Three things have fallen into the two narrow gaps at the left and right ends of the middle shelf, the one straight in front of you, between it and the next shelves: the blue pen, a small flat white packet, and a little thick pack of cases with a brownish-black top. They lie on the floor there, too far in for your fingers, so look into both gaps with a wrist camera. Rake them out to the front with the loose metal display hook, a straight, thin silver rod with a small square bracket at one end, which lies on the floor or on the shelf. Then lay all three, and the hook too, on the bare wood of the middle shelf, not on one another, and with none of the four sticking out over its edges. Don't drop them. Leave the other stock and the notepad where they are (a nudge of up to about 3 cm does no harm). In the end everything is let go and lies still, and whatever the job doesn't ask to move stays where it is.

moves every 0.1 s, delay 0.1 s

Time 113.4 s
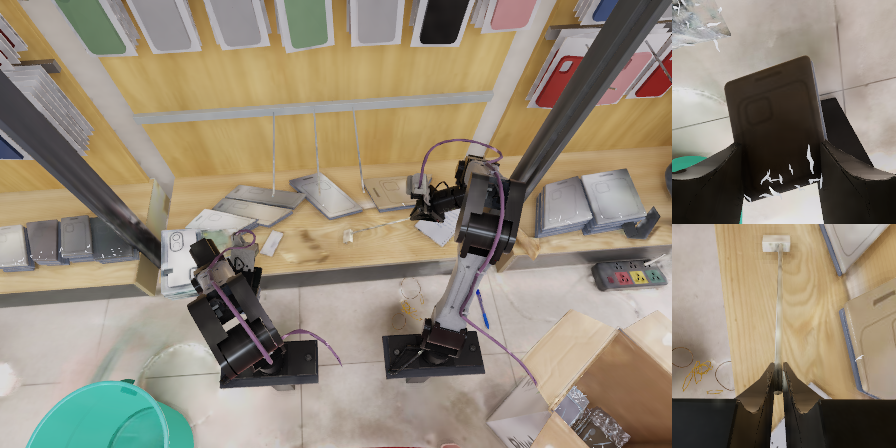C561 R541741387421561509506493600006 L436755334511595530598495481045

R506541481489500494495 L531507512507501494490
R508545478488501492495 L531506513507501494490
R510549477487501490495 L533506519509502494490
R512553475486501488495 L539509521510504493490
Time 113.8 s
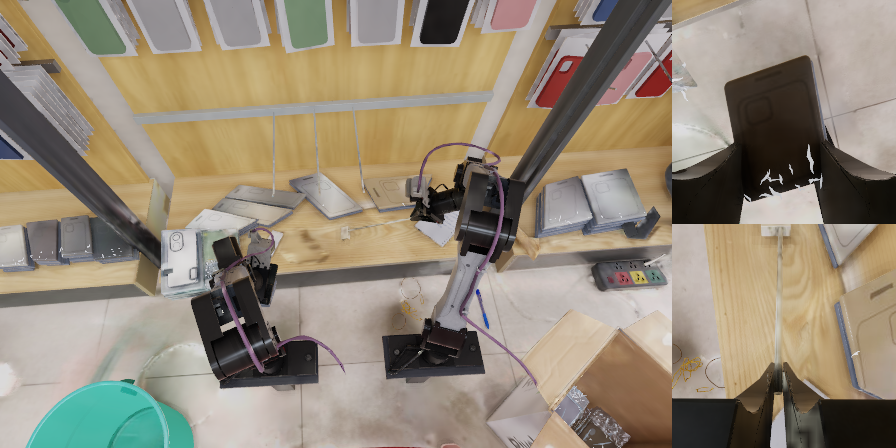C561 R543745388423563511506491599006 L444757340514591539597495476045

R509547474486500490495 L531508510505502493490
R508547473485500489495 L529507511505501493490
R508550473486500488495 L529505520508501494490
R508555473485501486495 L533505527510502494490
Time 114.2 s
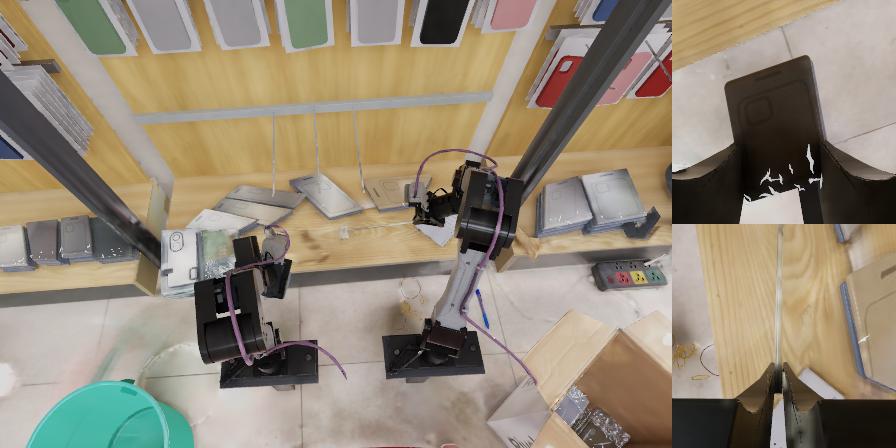C561 R546753388428569511506490599006 L454760349520585549595495470045

R505547472485500489495 L524505514504500494490
R503545471485500490495 L520505515504498496490
R503546471486500490495 L519503525509497497490
R503549471486500489495 L522502534512497498490
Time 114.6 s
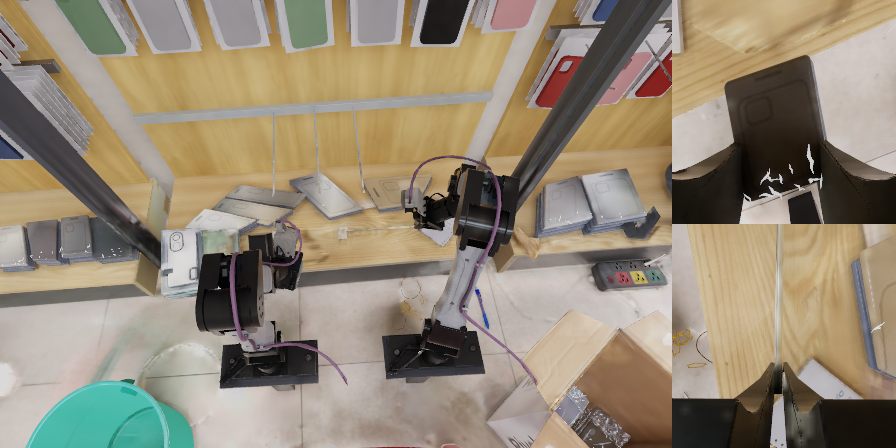C561 R547760389434574511506491599006 L461762358525578558594494468045

R502543470486501491495 L513503519506496498490
R502542470486501492495 L509502523506493499490
R502543470487501491495 L507498538512491500490
R501546471487500491495 L509498544514491500490
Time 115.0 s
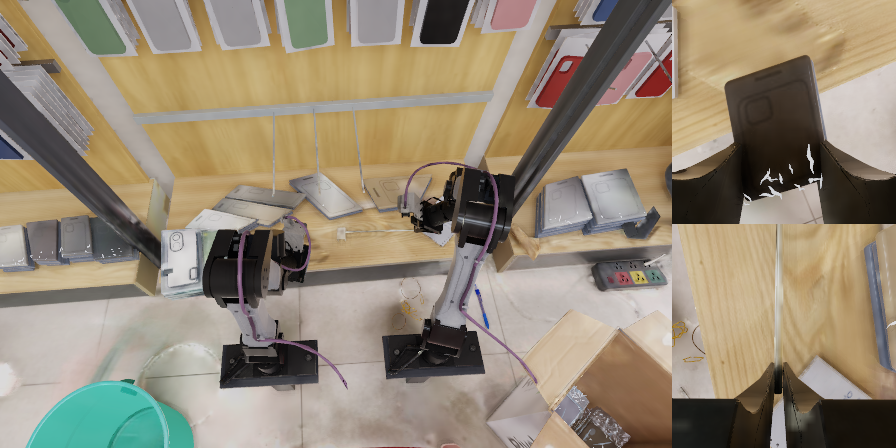C561 R548766389438578511506491599006 L466764366524572565595496470045

R500539470486500492495 L506502545514490500490
R500532470487500494495 L505504546514489500490
R501527471488500495495 L502503535510490500490
R500526472489500496495 L502509531506493500490
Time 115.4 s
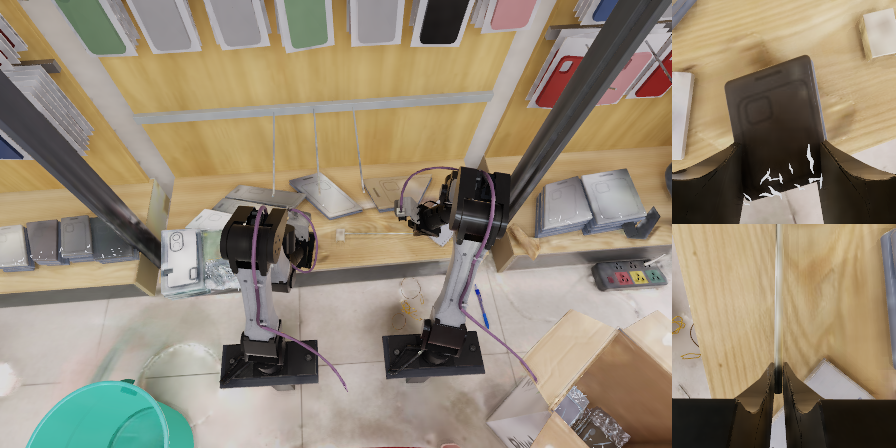C561 R548769388441580509506493600006 L468767377519563575597499476045

R500526472489501496495 L502514531504495500490
R500525472489501496525 L503515527504497500490
R500525472488500496525 L503512518504498500490
R504510472489500497519 L503503511504498500490
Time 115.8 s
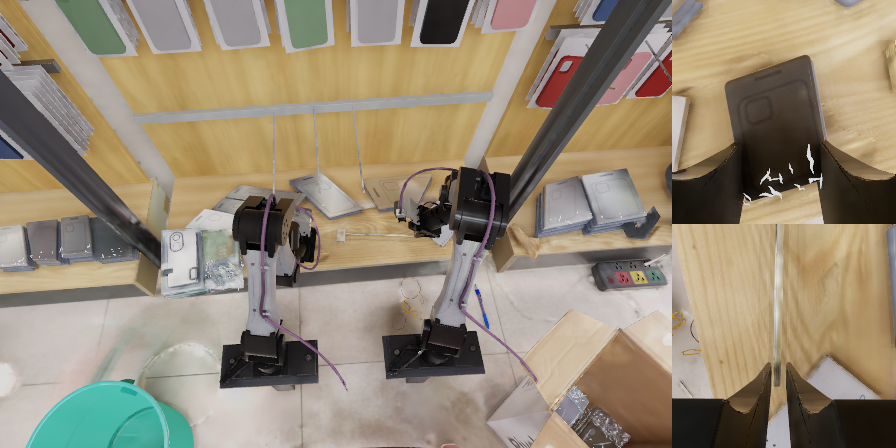C561 R549770388443582509506493600020 L467774384516562577598499480045

R507496475490501499500 L502497509503498501490
R517489472492505500500 L502496507502499501521
R528485475498510499500 L502495507502499501521
R525488480500509498500 L502495506502499501519
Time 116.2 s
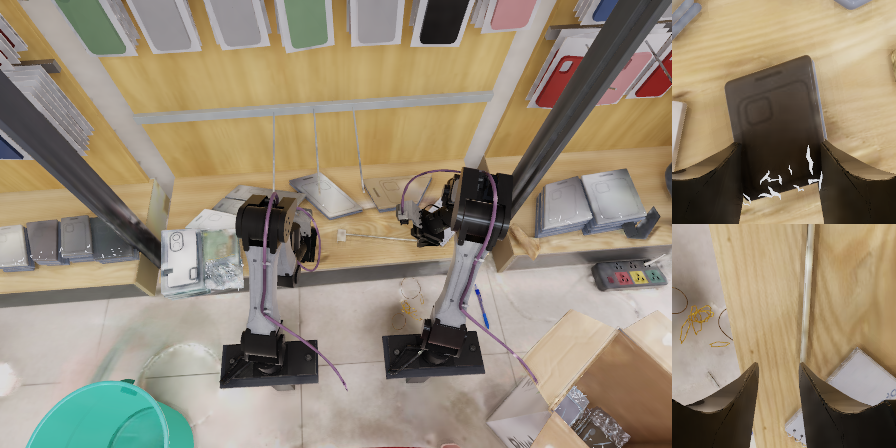C561 R552768382444583504509501600030 L468775385516561578598499480055

R522499469497511499500 L501487500
R521508461495514501500 L500477496
R520511459494515501500 L499471495
R523512461495518501500 L499462496504499500500
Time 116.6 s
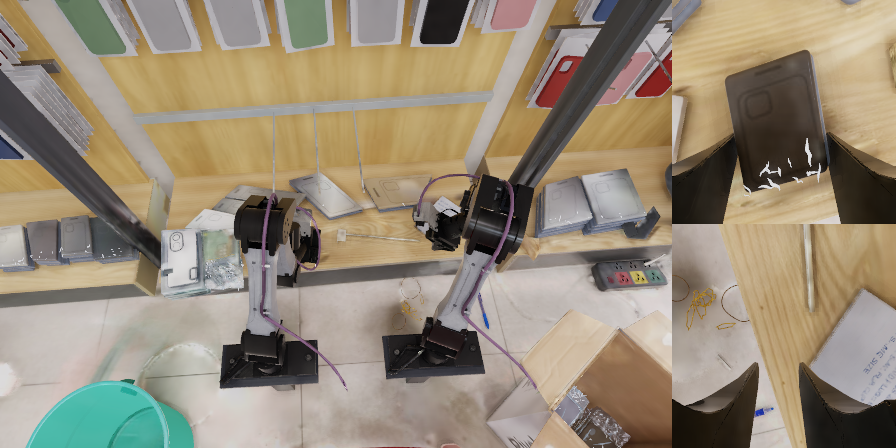C561 R563765375446583514524499597030 L467771384516562577598499480065

R522514463496520501500 L498461492503499500500
R515513466495517502500 L498468493503499500500
R514517466494518503505 L498465491504499500500
R515520468495520503505 L496465482
